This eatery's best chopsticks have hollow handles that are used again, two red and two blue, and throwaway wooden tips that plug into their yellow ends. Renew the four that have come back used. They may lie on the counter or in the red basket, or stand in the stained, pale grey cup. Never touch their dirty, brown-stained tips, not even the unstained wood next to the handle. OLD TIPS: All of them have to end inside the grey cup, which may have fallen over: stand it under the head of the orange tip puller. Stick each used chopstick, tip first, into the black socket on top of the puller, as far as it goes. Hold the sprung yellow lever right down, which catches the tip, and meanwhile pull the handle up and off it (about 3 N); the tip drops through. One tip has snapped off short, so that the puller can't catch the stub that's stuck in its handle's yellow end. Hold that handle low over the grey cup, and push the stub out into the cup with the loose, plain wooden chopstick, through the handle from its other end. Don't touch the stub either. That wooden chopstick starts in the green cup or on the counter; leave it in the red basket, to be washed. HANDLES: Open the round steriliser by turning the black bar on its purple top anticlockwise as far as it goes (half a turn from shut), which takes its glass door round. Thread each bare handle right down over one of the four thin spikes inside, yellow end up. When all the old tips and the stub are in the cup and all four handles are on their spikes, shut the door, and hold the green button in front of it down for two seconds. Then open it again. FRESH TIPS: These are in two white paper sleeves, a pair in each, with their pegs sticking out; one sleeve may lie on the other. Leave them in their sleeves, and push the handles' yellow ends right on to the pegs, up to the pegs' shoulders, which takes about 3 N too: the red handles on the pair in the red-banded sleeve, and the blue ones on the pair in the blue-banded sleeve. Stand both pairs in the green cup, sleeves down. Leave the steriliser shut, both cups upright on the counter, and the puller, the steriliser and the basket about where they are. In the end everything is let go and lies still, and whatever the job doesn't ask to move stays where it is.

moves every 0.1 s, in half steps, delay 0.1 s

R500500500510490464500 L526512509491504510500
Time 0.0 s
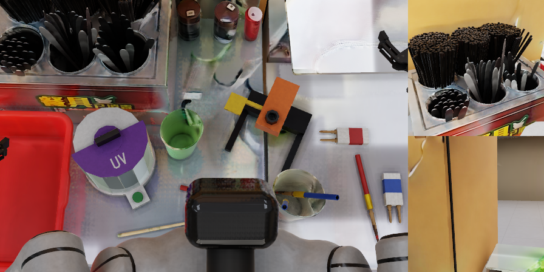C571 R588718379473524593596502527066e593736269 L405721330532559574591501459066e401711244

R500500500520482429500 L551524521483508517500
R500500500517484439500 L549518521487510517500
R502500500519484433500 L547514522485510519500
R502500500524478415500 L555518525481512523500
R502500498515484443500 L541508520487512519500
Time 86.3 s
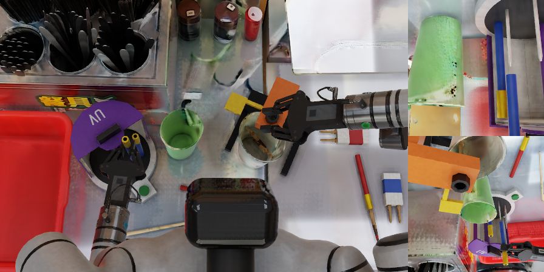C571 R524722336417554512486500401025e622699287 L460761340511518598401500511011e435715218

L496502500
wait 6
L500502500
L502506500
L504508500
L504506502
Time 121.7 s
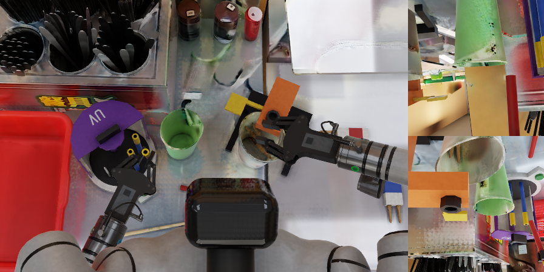C571 R524732335413535536461501408025e603730259 L471748331538502592408491538011e413709226

L449506483490478497490
L437506483488472497490
L451506485490480497490
L451508487492480498490
L436512489490474495490
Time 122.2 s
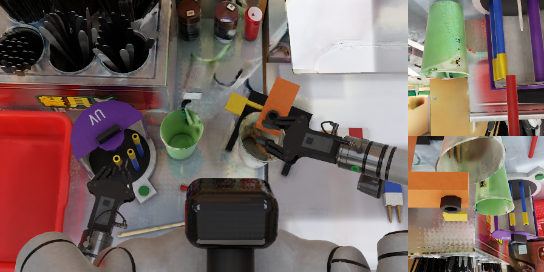C571 R524732335413535536461501408025e603730259 L456749327518510598402496518011e420702217

L448510491492478498490
L466520508494482498490
L471530523494482498490
L475530527494482498490
L481524521496486498490
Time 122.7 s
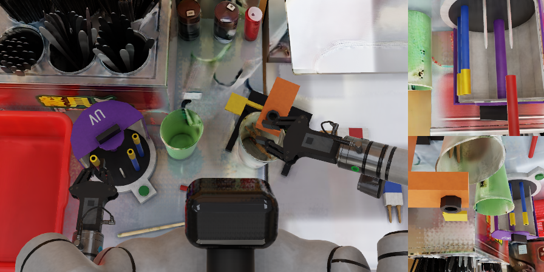C571 R524732335413535536461501408025e603730259 L446754329501516599400499502011e427703214

L491518518498492498490
L497516518
L501512516
L501510514
L501510512
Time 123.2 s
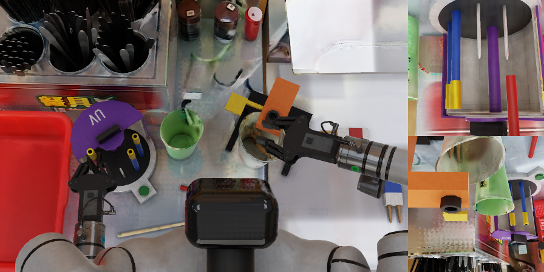C571 R524732335413535536461501408025e603730259 L444758333496517598400500496011e431708215

L501508510498500500490e512510501
L501508510e514510501
L502506508
L502508508
L502504506
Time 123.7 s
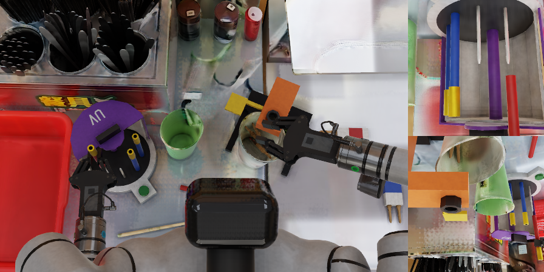C571 R524732335413535536461501408025e603730259 L444760335496518598400500496011e433710215

L502500504
hold
hold
L504504500
L506508498
L506506498
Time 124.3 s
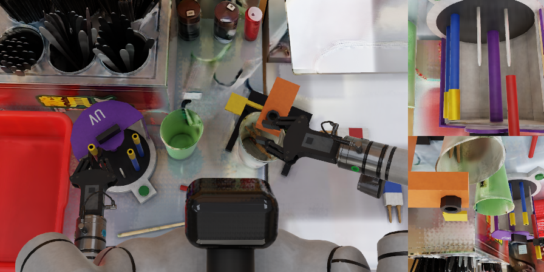C571 R524732335414535536461501408025e603730259 L444761335496518598400500496011e433711216

L504504500
L502506500
L504508500
L504508500
L504506500
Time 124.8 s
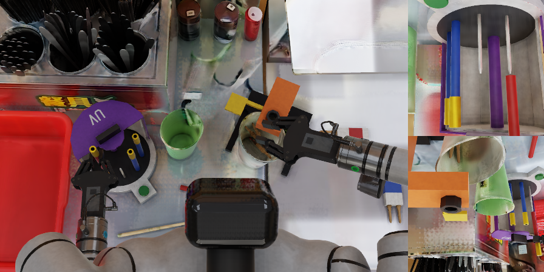C571 R524732335414535536461501408025e603730259 L444763335496518598400500496011e433712216

L502506500
L504508500
L504510500
L504506502
L502506502
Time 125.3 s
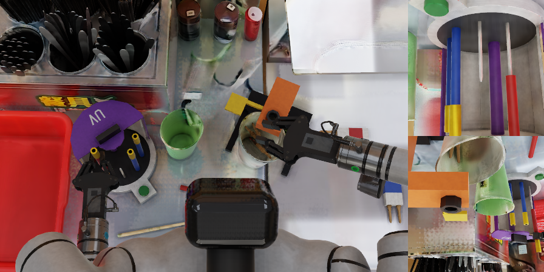C571 R524732335414535536461501408025e603730259 L444766335496518598400500496011e433714217

L502508500
L502510500
L504508502
L504508502
L504508500
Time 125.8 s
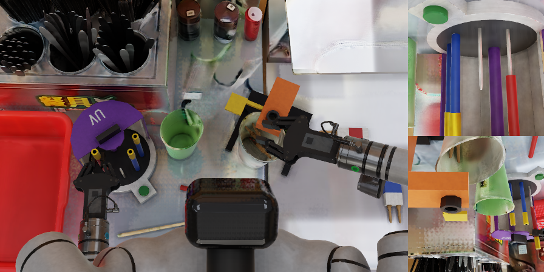C571 R524732335414535536461501408025e603730259 L444768335496518598400500496011e433715218

L502510500
L504506500
L504506500
L504508500
L504512500
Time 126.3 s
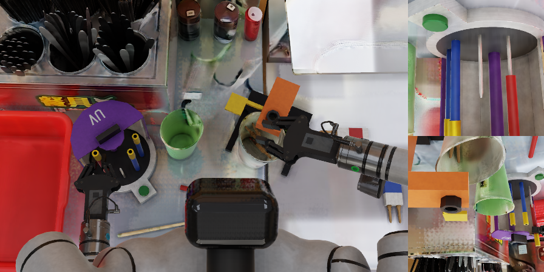C571 R524732335414535536461501408025e603730259 L444770335496518598400500496011e433716219

L504508502
L504506502
L502508500
L502510500
L504508500
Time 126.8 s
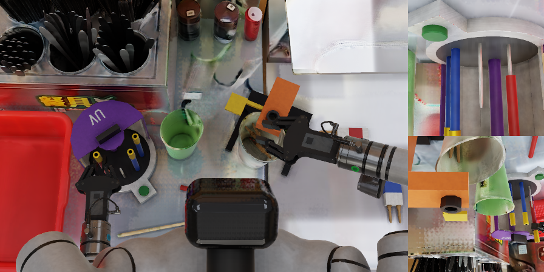C571 R524732335414535536461501408025e603730259 L444773335496518598400500496011e433718221

L504506502
L504508500
L504510500
L504508500
L504506502
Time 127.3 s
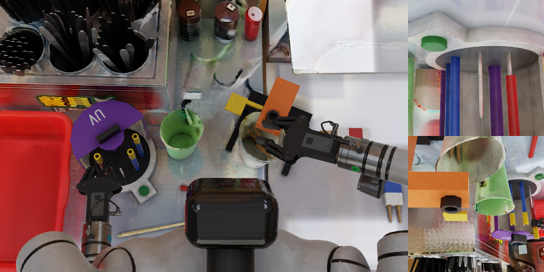C571 R524732335414535536461501408025e603730259 L444775335496518598400500496011e433719222

L504508502
L504510500
L502506500
L504508500
L504510502
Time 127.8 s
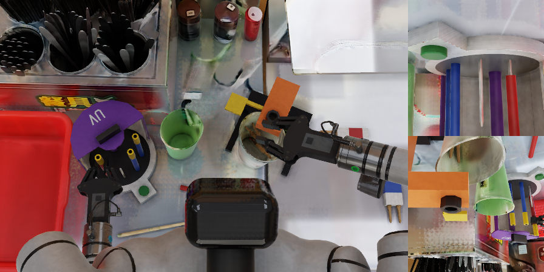C571 R524732335414535536461501408025e603730259 L444777335496518598400500496011e433721223

L504510502
L504506502
L502506500
L502508500
L504510500
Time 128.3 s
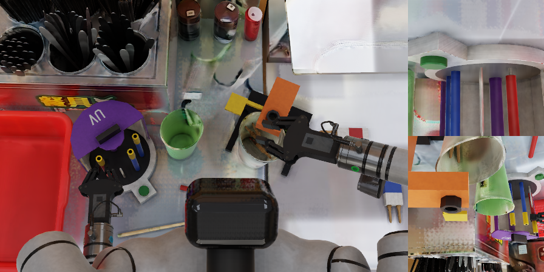C571 R524732335414535536461501408025e603730259 L444780335496518598400500496011e433722224

L504506502
L504502502
hold
hold
hold
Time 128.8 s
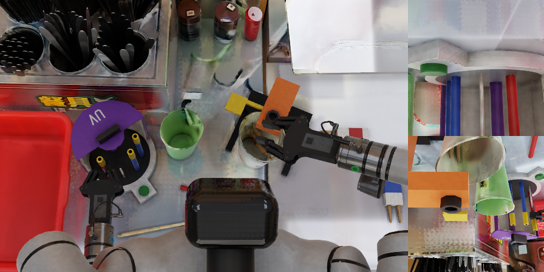C571 R524732335414535536461501408025e603729259 L444781335496518598400500496011e433723225

R500500500459516518500 L502498500500500500514
R500500500418532534500 L502498500500500500514
R500500498408536539500 L502500500500500500512
R500500500410536537500
R500500498420530534500 L504498468498500498500
R500500498430526528500 L503492440496500496500
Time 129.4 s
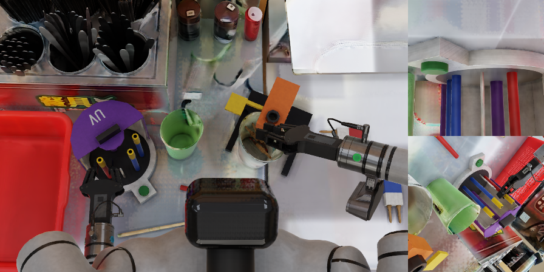C571 R524732335413534536451431448025e605727258 L445780335496518598400501496024e433722224

R500502500439524525500e502498500 L500494430494500496500
R498500498428528530500e502498500 L497496444487500487500
R498500498414534538500 L500500452477498475500
R498500498408536539500 L496506460473498471500
R500500500408536537500 L496514466471498470500
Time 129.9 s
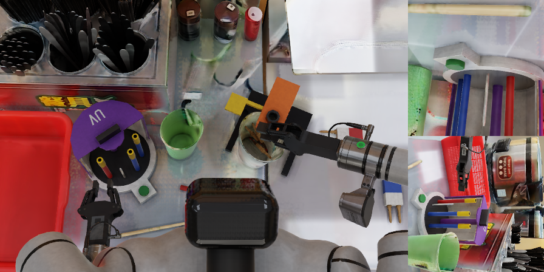C571 R524732335413534536473406522025e608725258 L445779322498528596401515494024e430711217

R500500500410534537500 L493514476473496471500
R500500498408534537500 L493516480473496471500
R500502498408536539500 L493518484473496471500
R500502498408536537500e508490496 L493518486473494471500
R492530496439522511500e509494516 L495514486477494473500
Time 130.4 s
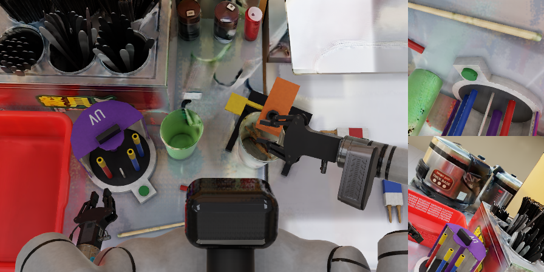C571 R524731335413534536520458588025e613720258 L444782318505548587409539484024e423700215

R484558495475504485500 L497512486479494475500
R484556495487496481500 L497512490483496481500e498484496
R484556501487496479500 L496510492481494481500e506488492
R482566503483498477500 L497512488479494479500
R486548503489496481500 L500506492485492479500
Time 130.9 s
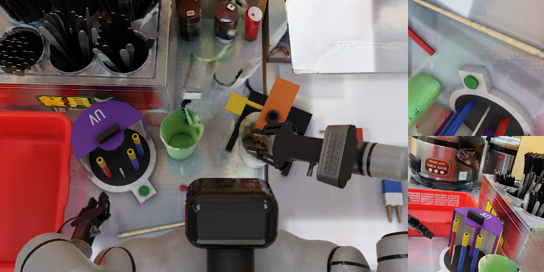C571 R520747335420553529523483596025e615718268 L443784316513562577422554469024e422696214

R484548499489496477500 L499510488481494481500e541508482
R480562495483498471500 L499510488477490475500
R484540497491496482500 L501508490485494485500
R480538495493498482500 L503506490485494485500
R477558485485500473500 L499506490477490479500
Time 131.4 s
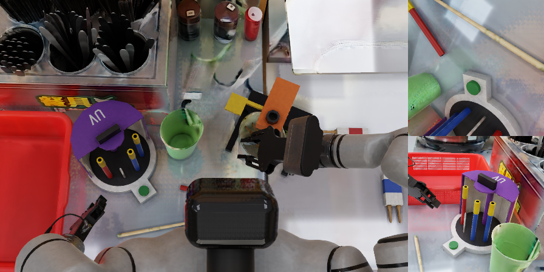C571 R517760334432570522522491597025e612718286 L442787313518571568434561455024e427698212

R479536487493496480500 L500504494485496485500
R479532485493498480500 L502504494485496487500
R477550471487504471500 L499506486475490481500
R470554462490502467500 L501504488473490479500
R468552460490502469500 L503504486473492481500
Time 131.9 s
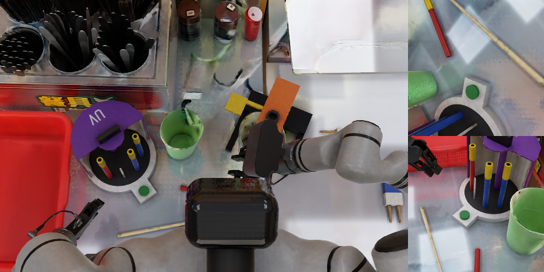C571 R513771329449585515523497597025e602720300 L441788311525578557449561439024e424702215

R475532473493500482500 L502502492483496489500
R479536481495500484500 L502500494484498491500
R485556481493504478500 L503500490479492487500
R481558477491502478500 L501500490481494489500
R483558485493500484500 L501500488479494489500
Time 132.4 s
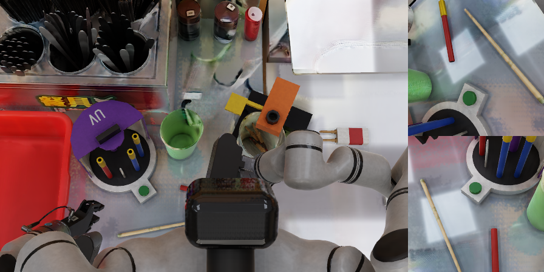C571 R508785322470595509526500597025e584724310 L442788309532584543463553424024e413704223

R490566491495502488500 L503500488475490487500
R494554494496502492500 L502498492480494491500
R494524494 L503496488476492493500
R496504496 L505496484470486490500
L507492486468486492500
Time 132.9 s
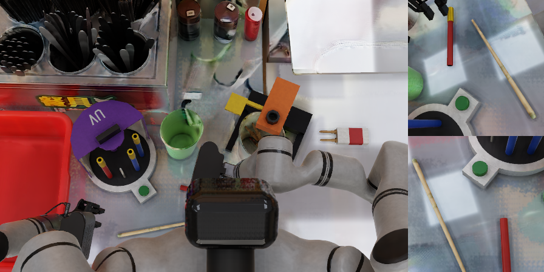C571 R507795321476597507527500596025e577726310 L443788306537588529476539411024e406704231

Re501488512 L509492482466484492500
Re503486514 L509490482468484496500
L511490481468482500500
L513494481470482504500
L513500483472482507500
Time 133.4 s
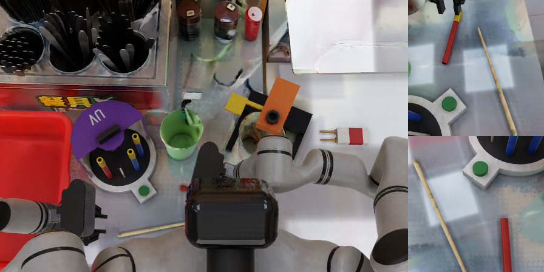C571 R507795321476597506527500596025e578724312 L446785301537593507498509400024e397706246

L509512484473480511500
L509520488477478515500
L506512496488488509500
Re501488510 L504512500496498504500
Re501488512 L498516498496496504500
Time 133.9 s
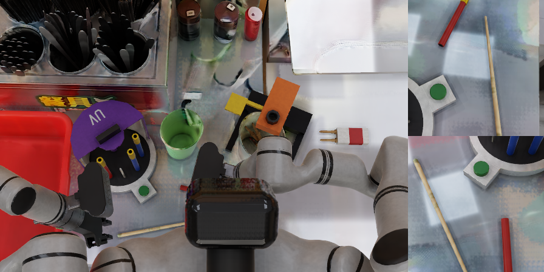C571 R507795321476597506527501596025e578724312 L448788299529596497513493401024e396710256

L500516498496496504500
L500514498498496504500
L500512498498498502500
L500512498496498502500
L500512498496496504500
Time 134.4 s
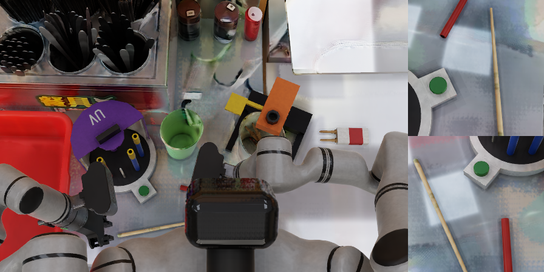C571 R507795321476597506527500596025e578723313 L447792299527596496517491402024e397712258

L500510498
L500506498
hold
hold
hold
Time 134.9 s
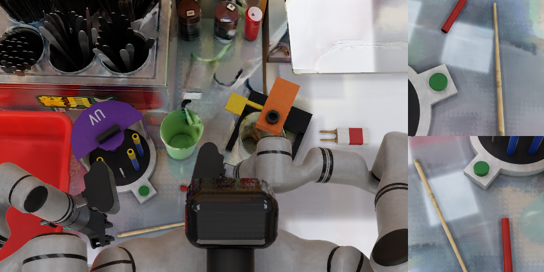C571 R507795321476597506527500596025e577723313 L447794299525597495518490402024e398714259

R478508505
R457516512
R445524511 L522508503
R449528509 L546516506504500502500
R470538502 L558520511506500500500
R488542499e492498504 L550518511506500500500
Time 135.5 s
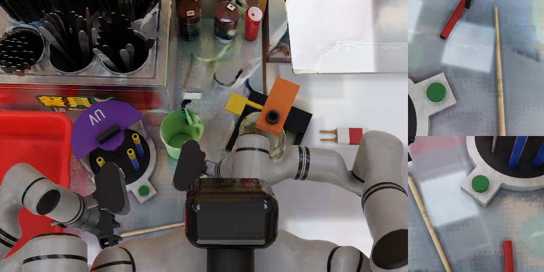C571 R498801324476597506527500596025e570724314 L453796299524597496519491402024e400717261

R498536498e500494506 L536514508
R500516504 L522516505506500500500
R500504502 L512522503508500502500
R500500500 L500500500500500500500
R500500500 L500500500500500500500
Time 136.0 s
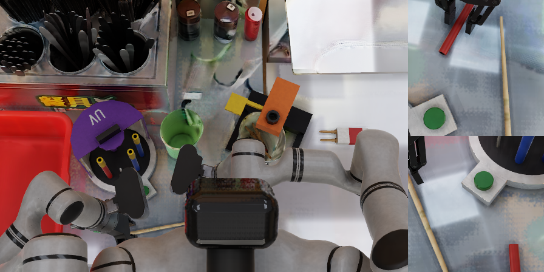C571 R497806323476597506527500596025e569724314 L460800301524597500519495402024e405723261

L496504502
L500504496
hold
hold
R498500500500500500490
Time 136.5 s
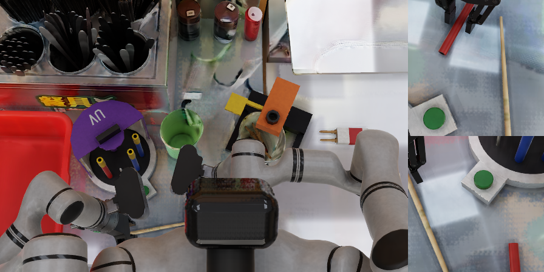C571 R497806323476597506527500596025e569724314 L459801301523597501519496402024e405723261

R498500500500500500490
R500500500500500500493
hold
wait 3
L504506500502500500500
L506512502506500502500
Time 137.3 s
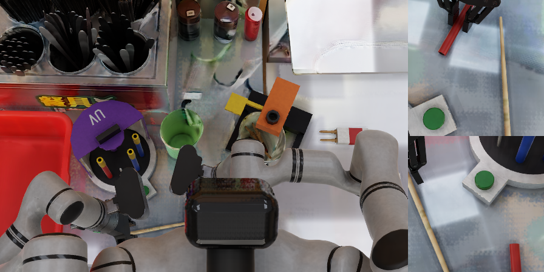C571 R497806323476597506527500596015e569724314 L459801301523597501519497402024e405723260

R500502502 L508512498
L508510500504498500500
Re501484514 L504510500
Re501482518 L502512498
L500512498
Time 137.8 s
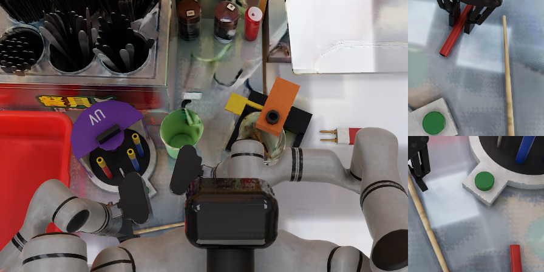C571 R497806323476597506527501596015e569723315 L460803301522597505519500402024e407725258

L502508498
R502502498500500500484 L502504498
R502502498500500500484
R502500500500500500490
R502500500500500500490
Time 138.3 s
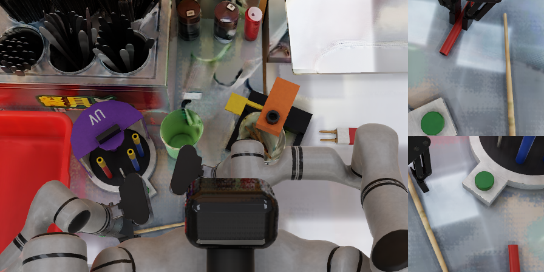C571 R497806323476597506527500596011e569721316 L460805301522597505519500402024e407725257

R500500500500500500490
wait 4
L500502500
L500504500
L500504500
L500504500
L500506500
L500506500
L500500500
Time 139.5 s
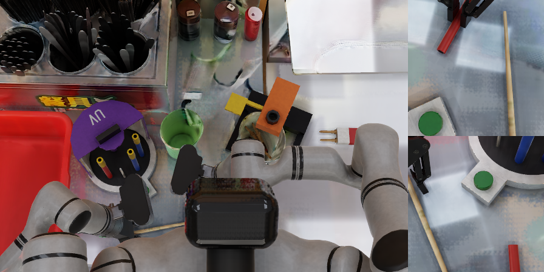C571 R497806323476597507527500596011e570721316 L460806301522597505519500402024e408725257

hold
L500498500
L498496500
hold
L498498500500500500488
L498500500500500500488
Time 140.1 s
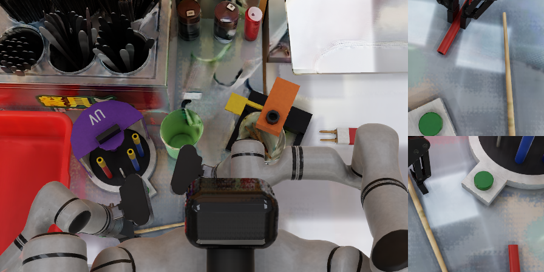C571 R497806323476597506527500596011e570721316 L460805301522597505519500402022e408725257

L498500500500500500492
hold
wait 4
L500502500
L500502500500500500495
L500502500500500500495
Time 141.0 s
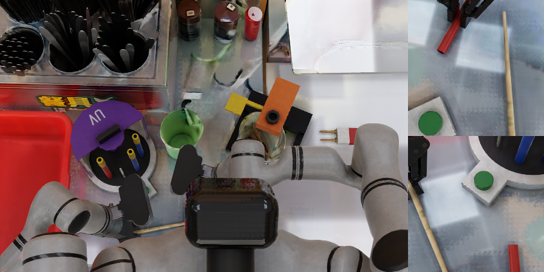C571 R497806323476597506527500596011e570721316 L460806301522597505519500402011e408725257

hold
hold
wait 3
L502504500
L502504500500500500494
L500500500500500500494
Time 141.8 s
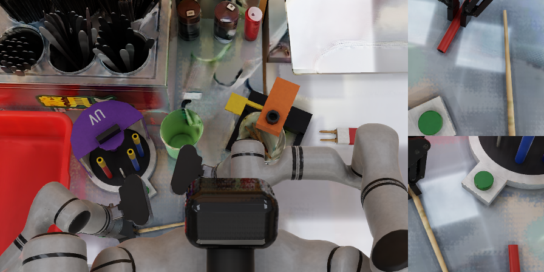C571 R497806323476597506527500596011e570721317 L460806301522597505519500402004e407725257

hold
hold
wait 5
R504464500500500508490 L502462500498506494497
R506426502501498514490 L504422502499512488497
R523412517503500520490 L513408517501520482497
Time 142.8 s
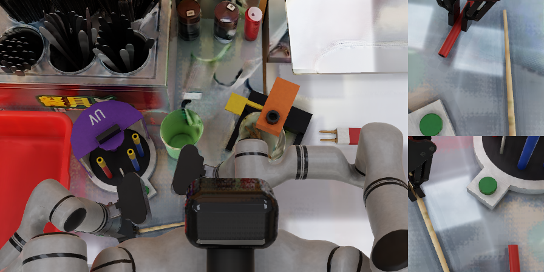C571 R496798322470595506525502597011e576720316 L461798302527596503516499401004e405722260

R535416522505502524490 L519412523503526478497
R549426527507506526490 L530410538507528476497
R551430527509506528490 L538410544507524476497
R555440527509508526490 L543412550511524479497
R555444527509510526490 L545414550513524481497
